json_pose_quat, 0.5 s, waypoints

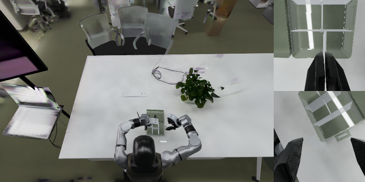R 262 -202 148, 1 57 -82, 82 -48 -32, 64. L 286 -60 94, -1 -24 -97, -100 8 -1, 1. Camera -89 29 1192, 55 1 -83, 0 -100 -2
{"right": {"position": [0.262, -0.202, 0.148], "rotation": [0.261, -0.850, -0.436, -0.142], "gripper": 0.064}, "left": {"position": [0.286, -0.060, 0.094], "rotation": [0.087, 0.674, -0.729, 0.086], "gripper": 0.001}}

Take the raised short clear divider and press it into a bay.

{"right": {"position": [0.263, -0.202, 0.149], "rotation": [0.261, -0.849, -0.436, -0.143], "gripper": 0.065}, "left": {"position": [0.289, -0.066, 0.096], "rotation": [0.095, 0.676, -0.726, 0.085], "gripper": 0.000}}
